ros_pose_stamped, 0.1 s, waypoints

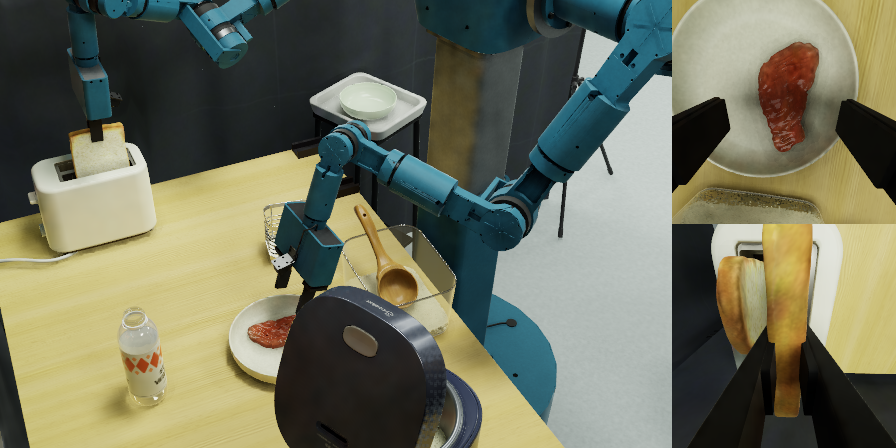R 604 -444 242, 6 -2 -100, 24 97 0, 12. L 493 48 96, 30 -5 -95, -16 -99 0, 72. Base. Head -3 53. Camera 1154 978 1170, -49 -60 -62, -77 63 0
right_pose: {position: {x: 0.6038, y: -0.4440, z: 0.2424}, orientation: {x: 0.119, y: 0.992, z: -0.006, w: 0.032}}
right_gripper: {position: 0.0118}
left_pose: {position: {x: 0.4934, y: 0.0485, z: 0.0963}, orientation: {x: 0.985, y: -0.079, z: 0.154, w: 0.011}}
left_gripper: {position: 0.0720}
base: {forward: 0.0000, left: 0.0000, turn_left: 0.000}
head: {pan: -0.045, tilt: 0.918}

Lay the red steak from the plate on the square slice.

right_pose: {position: {x: 0.6040, y: -0.4473, z: 0.2780}, orientation: {x: 0.120, y: 0.992, z: -0.008, w: 0.036}}
right_gripper: {position: 0.0106}
left_pose: {position: {x: 0.4935, y: 0.0488, z: 0.0962}, orientation: {x: 0.985, y: -0.079, z: 0.154, w: 0.011}}
head: {pan: -0.043, tilt: 0.917}
